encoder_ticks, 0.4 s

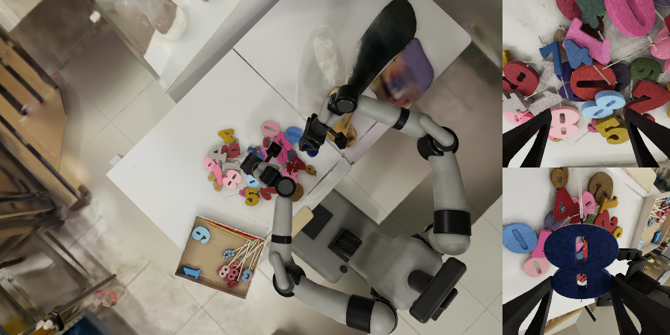R joints -71 45 -53 -76 -70 -78 -1, 470 -149 201, 5 52 -85, -27 83 50, 63. L joints -57 16 -55 -88 -30 59 -84, 539 20 95, 11 -3 -99, -99 -7 -11, 79. Camera 517 95 1366, 3 -5 -100, -78 -63 0
1238,2561,1445,1182,1255,1165,2040,63,1404,2235,1421,1046,1707,2718,1098,79

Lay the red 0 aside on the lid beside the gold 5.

1238,2561,1445,1182,1255,1165,2041,22,1472,2200,1422,1099,1713,2698,1167,79
